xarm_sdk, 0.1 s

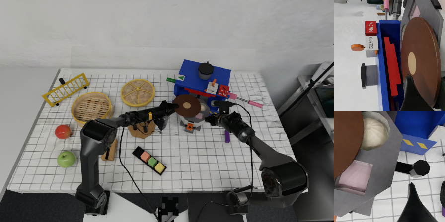R 350 -246 140, 53 -4 -85, -6 -100 1, 31. L 410 -42 154, 38 -91 -14, -6 13 -99, 26. Camera -104 22 910, 55 -2 -84, 0 -100 2
right.set_servo_cartesian([350.2, -246.3, 140.2, 179.3, -31.8, -3.1])
right.set_gripper_position(268)
left.set_servo_cartesian([410.0, -41.7, 154.0, -98.1, -0.2, -157.5])
left.set_gripper_position(225)

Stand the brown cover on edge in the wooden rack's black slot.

right.set_servo_cartesian([357.8, -246.5, 152.7, 180.1, -34.9, -3.0])
right.set_gripper_position(273)
left.set_servo_cartesian([409.8, -41.9, 154.8, -98.0, -0.1, -157.6])
left.set_gripper_position(222)
